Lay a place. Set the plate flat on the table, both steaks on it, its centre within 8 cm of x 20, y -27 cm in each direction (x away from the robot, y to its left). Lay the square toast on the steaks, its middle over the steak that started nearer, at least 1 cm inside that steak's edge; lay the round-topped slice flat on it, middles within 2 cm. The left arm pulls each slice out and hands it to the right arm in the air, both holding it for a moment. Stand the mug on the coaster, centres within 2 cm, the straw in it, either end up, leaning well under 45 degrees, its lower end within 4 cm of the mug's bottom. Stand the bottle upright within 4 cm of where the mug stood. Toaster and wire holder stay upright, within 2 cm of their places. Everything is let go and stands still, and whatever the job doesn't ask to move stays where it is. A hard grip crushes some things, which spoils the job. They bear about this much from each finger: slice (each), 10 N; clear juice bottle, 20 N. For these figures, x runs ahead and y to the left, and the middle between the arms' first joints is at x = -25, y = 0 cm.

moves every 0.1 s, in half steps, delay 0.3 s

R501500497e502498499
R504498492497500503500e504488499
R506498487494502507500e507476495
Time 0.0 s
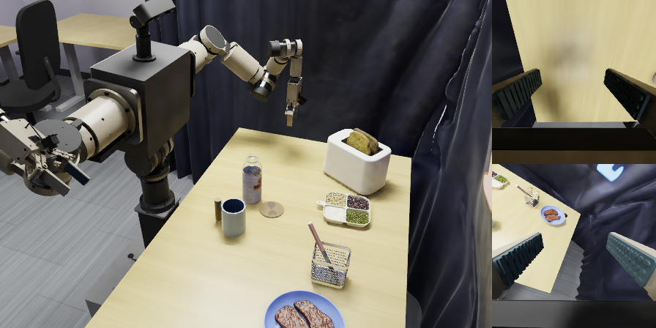C535 R416625409575559469494460409076e316604476 L548702619500600498467498406077e525665660

R509498479491502510500e512466493
R515496471490502512500e519454489
R520496467488500515500e525444487
R525496463485500518500e532436484
R532496460482500520500e539432479
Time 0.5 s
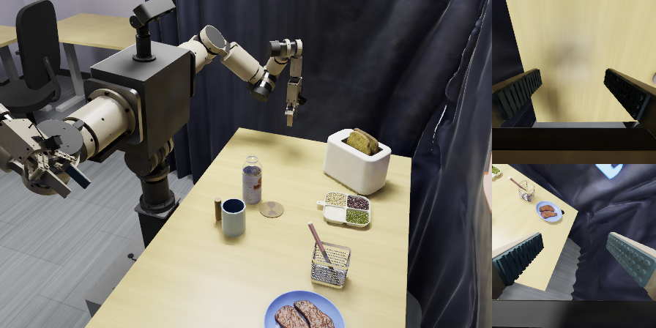C535 R418624404570562464496454411076e319597475 L548702619500600498467498406077e525665660

R540498458480496522500e547428476
R546502457480494522500e558424472
R555506458480494522500e565424469
R566510459479490525500e576424463
R573516462479486525500e585428458
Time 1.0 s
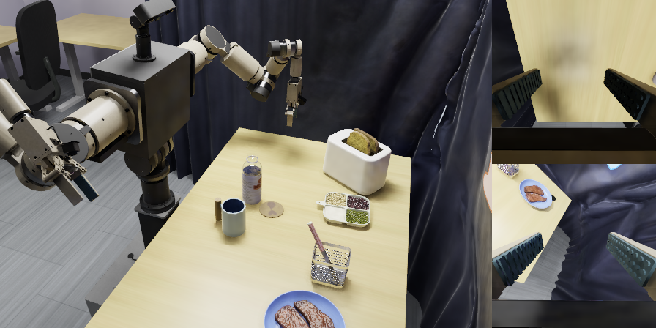C535 R427623393560566455507440421076e331579469 L548702619500600498467498406077e525665660

R582526468479484525500e593434457
R590536473479482525500e602442454
R595546480483478523500e609450449
R600558487485476523500e615462447
R602572492486476520500e620472445
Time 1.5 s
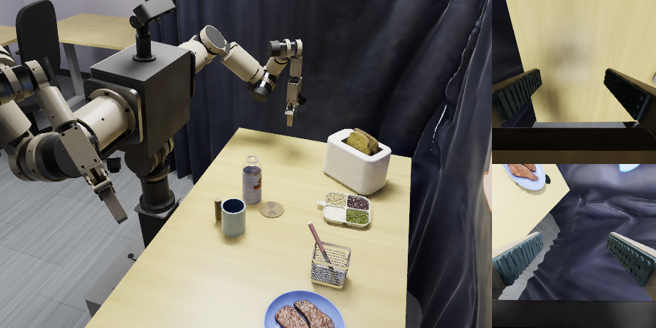C535 R449627383551568448530429437076e354562458 L548702619500600498467498406077e525665660

R601584503490474519500e622486444
R597594513492474518500e622498444
R593604521495474515500e622510444
R586612530499472513500e618524446
R575620536500474511500e615534447
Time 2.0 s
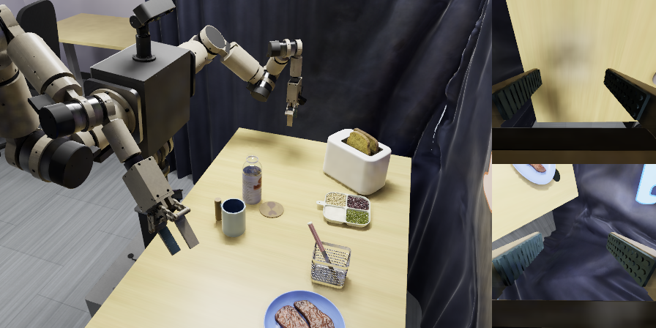C535 R476646382551571451556429456076e385556443 L548702619500600498467498406077e525665660

R567622541502476510500e609546449
R558622547505478509500e602554452
R548620548507480506500e592560455
R536618551506482504500e585566460
R527614550506484504500e576570463
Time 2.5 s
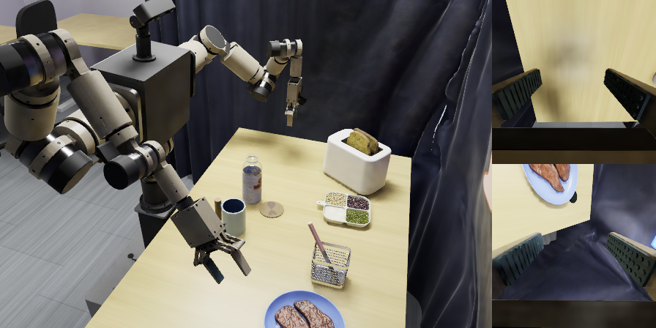C535 R497677392555575464570435472076e414565430 L548702619500600498467498406077e525665660

R518608549508486504500e564570466
R511598547510488503500e555568471
R506588545507492502500e546566474
R502576540507494502500e539562479
R496568536507494502500e530554483
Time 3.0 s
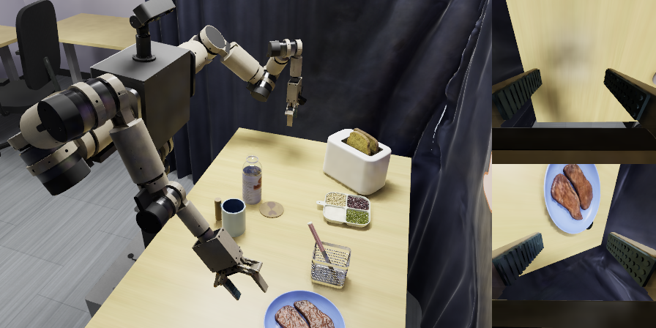C535 R505708405558578477576438479076e435584419 L548702619500600498467498406077e525665660

R498554529504496500500e525548487
R496544523504496500500e517538489
R495532517e512528493
R497518510e507516495
R500506504e502504499
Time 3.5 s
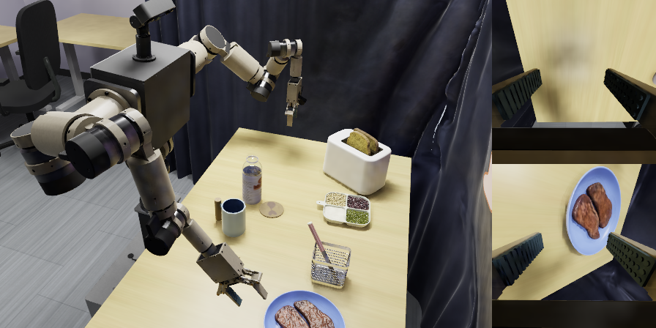C535 R504722413558579483577439479076e442596415 L548702619500600498467498406077e525665660

hold
hold
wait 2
R506510500500500500460
R514518497500500500460
R516522498500500500460
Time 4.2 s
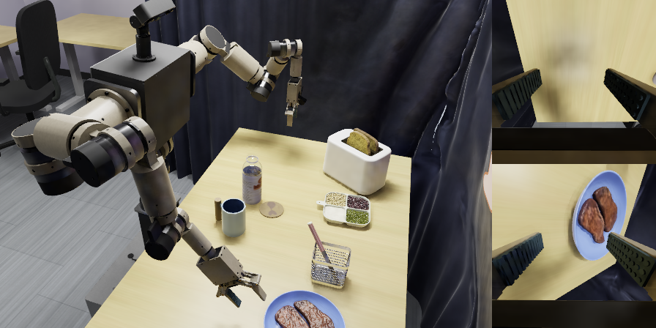C535 R504724414558580484577439479076e444599415 L548702619500600498467498406077e525665660

R516522498502500499477
R516522498503500501492
R511516496
R512516498
R514518497
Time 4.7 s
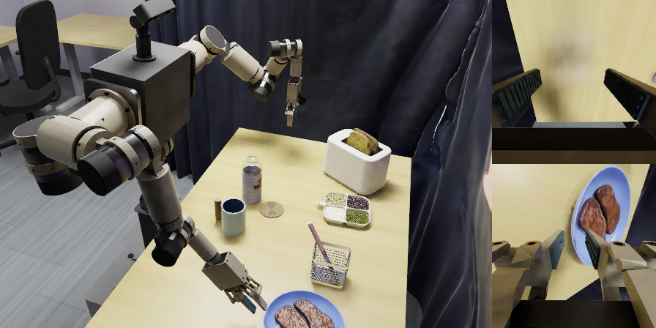C535 R508729413558580485577440479027e445604414 L548702619500600498467498406077e525665660

R512520498
R512518498
R510516498
R506508500
R506508500
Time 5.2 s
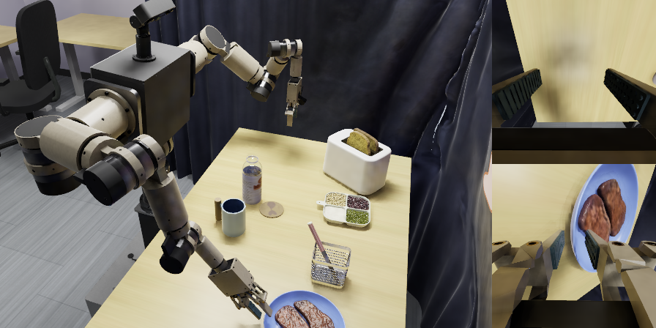C535 R512734412558580485577440479027e447609413 L548702619500600498467498406077e525665660

R508512497
R506512498
R506510500
R504506500500500500473
R502502499500500500473
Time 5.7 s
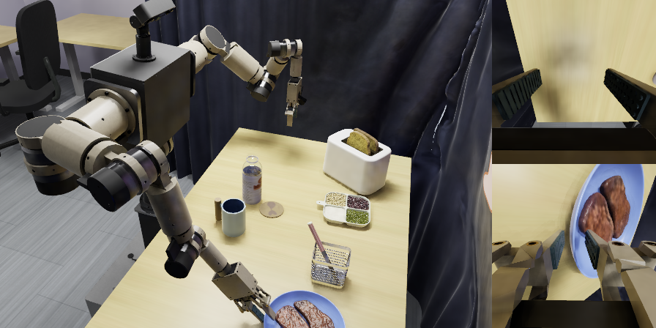C535 R514737412558580485577440479027e448612413 L548702619500600498467498406077e525665660

R500500500500500500484
R500500500500500500495
hold
hold
R500488500
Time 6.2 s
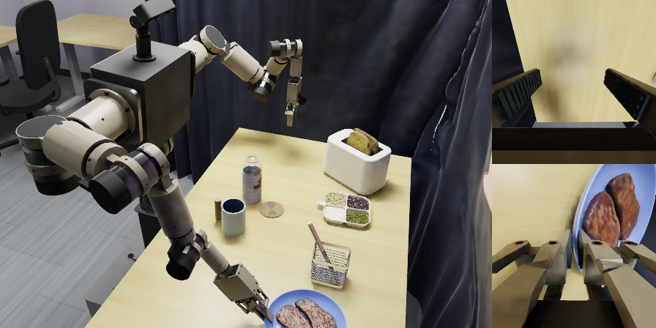C535 R514737412558580485577440479006e448612413 L548702619500600498467498406077e525665660

R500476500
R502472499
R500474500
R500486500
R502496499
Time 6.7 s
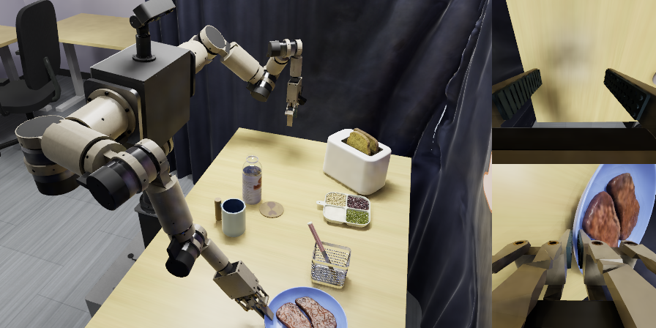C535 R514733412558580485577440479006e447610413 L548702619500600498467498406077e525665660

hold
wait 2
R498500518502500499496e505500509
R491502561505504496496e516500531
R474506603509508497496e526500554
R450508625510508498496e531500572
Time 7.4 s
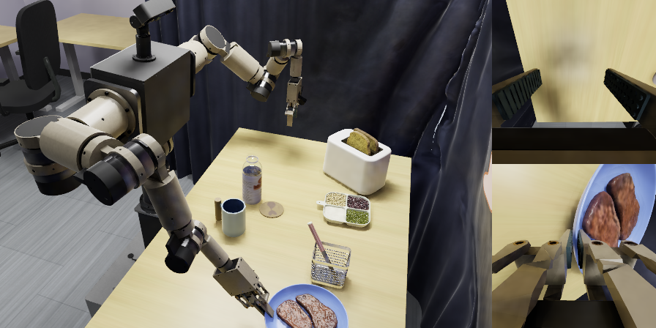C535 R514732413558580485577440478006e448608417 L548702619500600498467498406077e525665660

R429504618506510500496e531500583
R408502592499512503496e526500586
R405498561491510505496e520502582
R417494535489508506496e512502566
R448494515492504503496e504500541
